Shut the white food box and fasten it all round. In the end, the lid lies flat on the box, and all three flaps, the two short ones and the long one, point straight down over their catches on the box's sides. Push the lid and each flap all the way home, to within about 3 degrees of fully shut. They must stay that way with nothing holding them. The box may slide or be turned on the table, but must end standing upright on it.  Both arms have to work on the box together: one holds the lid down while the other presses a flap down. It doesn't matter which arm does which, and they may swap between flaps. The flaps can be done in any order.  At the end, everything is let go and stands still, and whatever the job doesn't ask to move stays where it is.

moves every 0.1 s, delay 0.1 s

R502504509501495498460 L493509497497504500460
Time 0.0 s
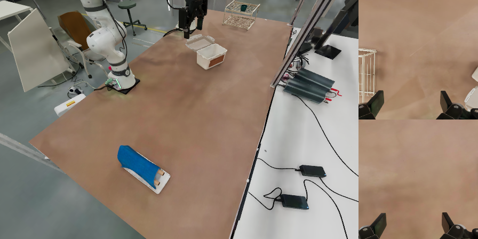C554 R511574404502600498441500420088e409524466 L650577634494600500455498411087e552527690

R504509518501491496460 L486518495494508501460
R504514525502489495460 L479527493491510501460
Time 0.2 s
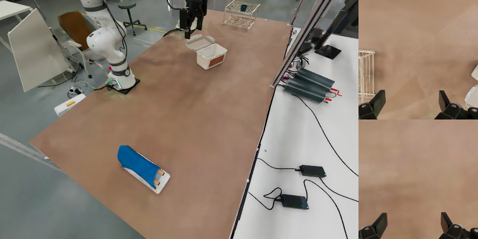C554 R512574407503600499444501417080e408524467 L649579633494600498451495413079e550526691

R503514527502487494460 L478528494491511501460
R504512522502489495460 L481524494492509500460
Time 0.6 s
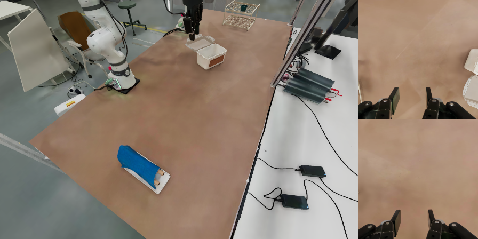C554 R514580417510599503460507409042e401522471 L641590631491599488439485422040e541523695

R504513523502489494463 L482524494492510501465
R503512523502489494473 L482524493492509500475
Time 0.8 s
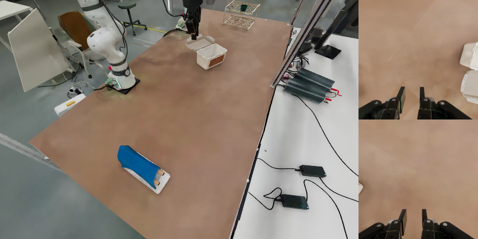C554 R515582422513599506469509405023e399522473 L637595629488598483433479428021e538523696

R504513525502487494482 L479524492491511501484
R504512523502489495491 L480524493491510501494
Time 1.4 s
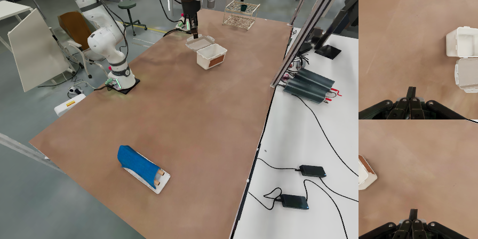C554 R518590438522597515497516401000e393522476 L624611625480593468419466452000e532522699

R504512524503488494500 L480523493491511501500
R504512523502489495500 L481523493492509501500
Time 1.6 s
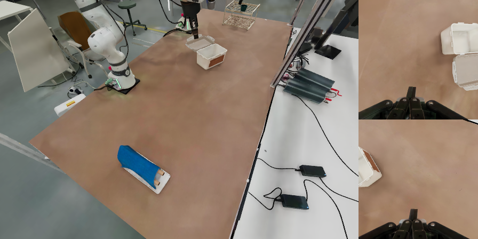C554 R519593443524595519507518402000e392522477 L619616623476590465416462461000e531522699

R504512523502489494500 L482524494492509500500
R504512525502487494500 L480523492491511501500
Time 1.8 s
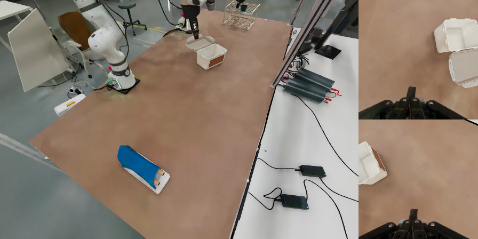C554 R520595448525594522516518403000e391522477 L616621622473589462414460468000e531522699

R504511522502489495500 L481523493492509501500
R504512522502489495500 L482525493492509501500
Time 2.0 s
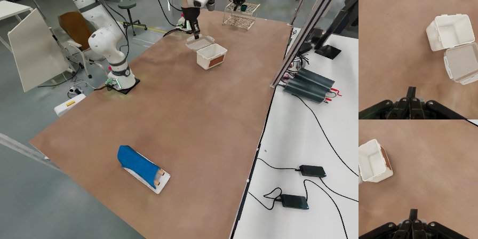C554 R520597452526593525523519404000e391522477 L612625621470586459413458475000e532522699

R505511524503488494500 L480524491491511501500
R504512523503489495500 L482523493492510501500
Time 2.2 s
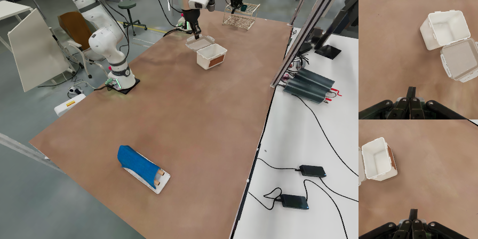C554 R521600458528591530534519408000e391522477 L607631619465583456411455487000e534522698

R504512522502489495500 L484524493492509500500
R505512525502487494500 L481523491491510501500
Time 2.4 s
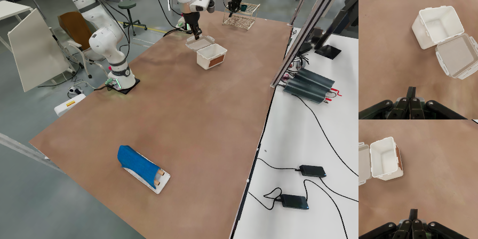C554 R522602462528591532540519410000e391522477 L605635618462581455411455494000e535522697

R505513523502489495500 L481524493492509501500
R505513522502489495500 L484525493492510501500
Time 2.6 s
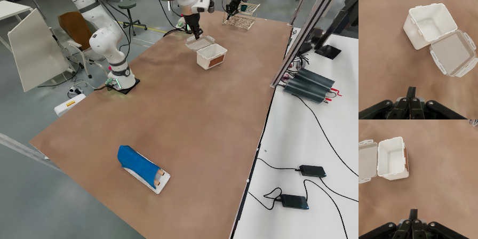C554 R523605468528589537551519416000e392522477 L599641617457577453412454505000e538523696

R505511523502488494500 L481524492491511501500
R505511522503489495500 L481523493492509502500
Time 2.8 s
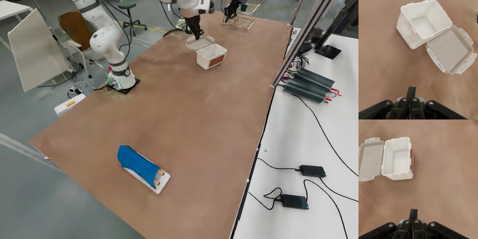C554 R523607472528588539557518420000e392522477 L597644616454575452412454513000e541523694

R505512522502489495500 L482524493492509501500
R506512524502488495500 L481523492491511500500
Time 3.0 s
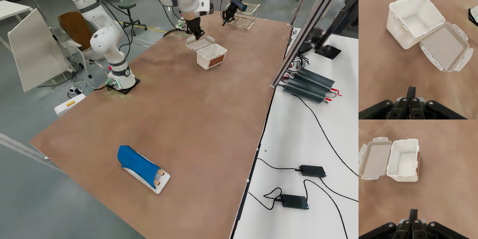C554 R524609476528586543564517425000e394522476 L593650615450571451414454521000e545525692

R505512523502489495500 L481524492493510501500
R505513523502489495500 L483524492493509501500
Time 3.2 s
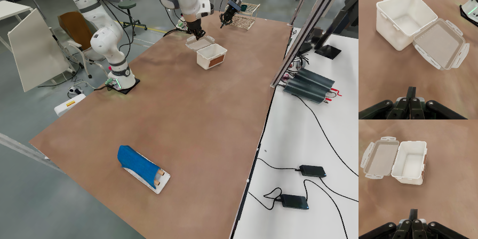C554 R525613483526584547572515433000e396522476 L587656613444567452417455533000e549526690

R505512523503488494500 L482523491491510501500
R505511523503489495500 L481523492492510501500
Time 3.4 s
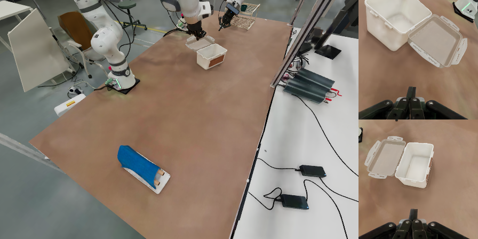C554 R526614486525583550577514438000e398522476 L584659612441565452419456539000e552528688

R505512522502489495500 L483525493492510501500
R506512524502488495500 L482523492491511501500
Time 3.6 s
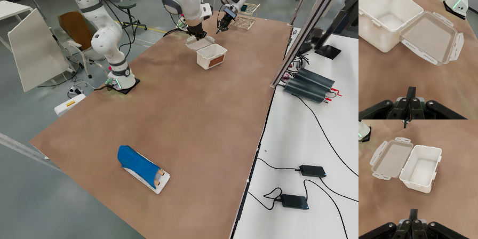C554 R527617492523581554584511447000e401522476 L580665610436561453424459550000e558531684

R506511524502489495500 L482523492492509502500
R506512523502489495500 L492513495496504501500
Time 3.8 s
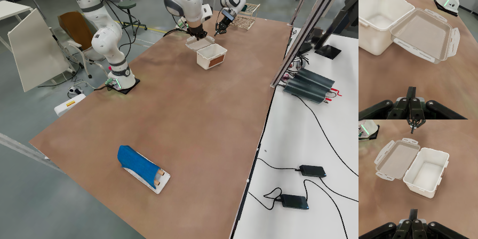C554 R527619496522580556588510453000e403522476 L576669610433558454428460556000e561533682

R505511522502488495500 L500501497
R504511522503489496500 L501496500
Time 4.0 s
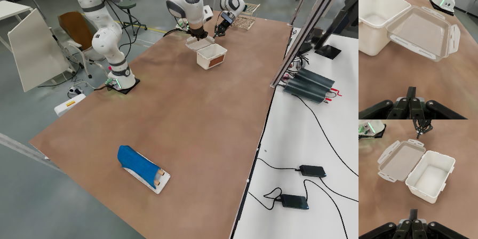C554 R528622501520578559592507460000e406523476 L575672609431557454429461559000e564535681

R504506512502494497500
R503503508501496497500
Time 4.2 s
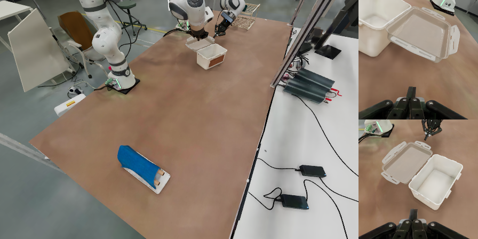C554 R529625506517576562594505468000e410524476 L575671609432557454429461559000e564535681

R502503510501495497500
R502506512501495498500
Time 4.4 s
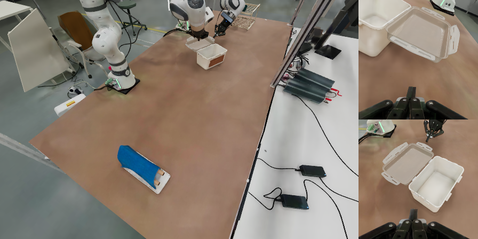C554 R529625507517576563595503470000e410524476 L575671609432557454429461559000e564535681

R503506509501496499500
R503502506501496498500
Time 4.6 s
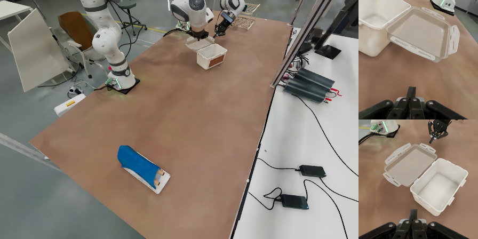C554 R530626509516576564596503473000e412524476 L575671609432557454429461559000e564535681

R502501507501496498500
R502503506501497499500
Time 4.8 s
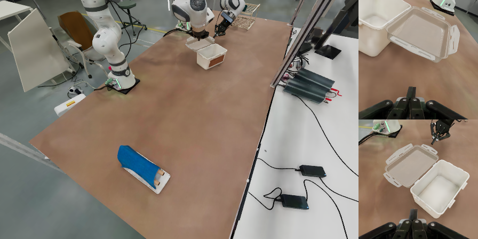C554 R530627511515575565597501477000e413524476 L575671609432557454429461559000e564535681

R502504507501497499500
R501503506
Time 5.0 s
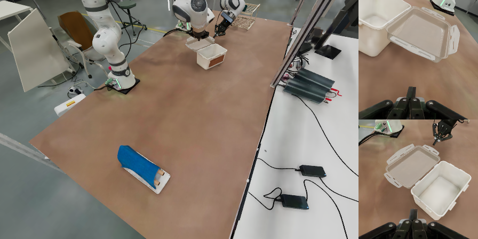C554 R530627512513575565598501479000e415525476 L575671609432557454429461559000e564535681

R501501503
hold
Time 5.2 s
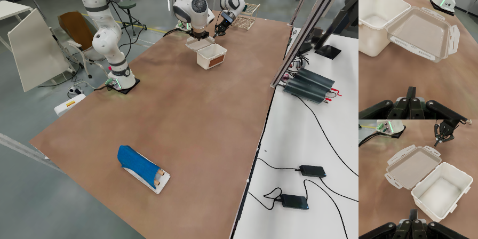C554 R530628513513574566598501480000e415525476 L575671609432557454429461559000e564535681

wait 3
R501502501 L491507496
R503503503 L482515492498501500500
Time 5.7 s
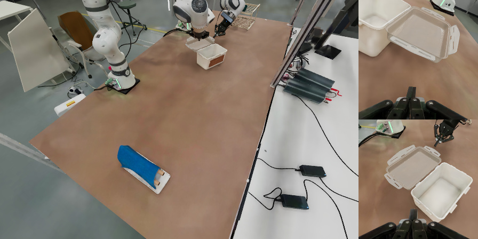C554 R531628513513574566598500479001e415525476 L575671608431557454429461559000e564535681

R504505506 L474523488
R505505507500499499500 L473523486498501499500
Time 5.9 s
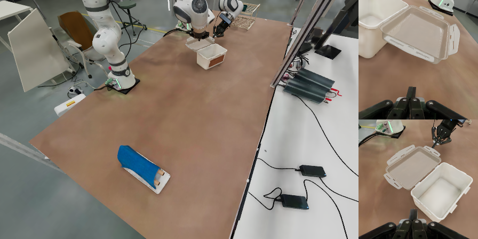C554 R531628513513574566598500479000e416525476 L570675607431556454430462560000e565536679

R505504506 L478517488498501499500
R505505505 L477514487
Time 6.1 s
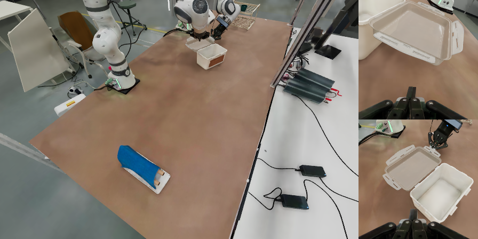C554 R532630515513574566598500480000e417526477 L563680603430555454430463561000e566538676

R506506507501500500500 L476514485499500500500
R504505505 L482510489
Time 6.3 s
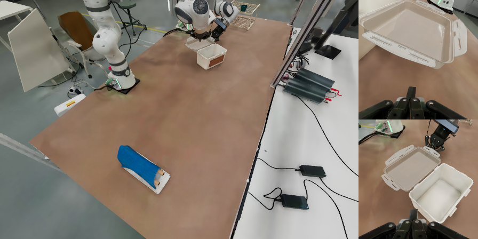C554 R533630516513574566598500480001e418526477 L560681601430555454430463562000e567539674

R505504505 L484507489
R505504506 L483504488
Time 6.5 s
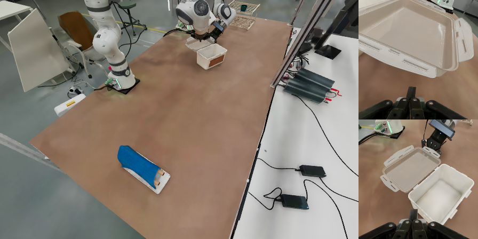C554 R534632517513574566598500480001e420527477 L556683598430554453430464562000e567540672

R506506508501499500500 L483497489
R507508508 L490491494
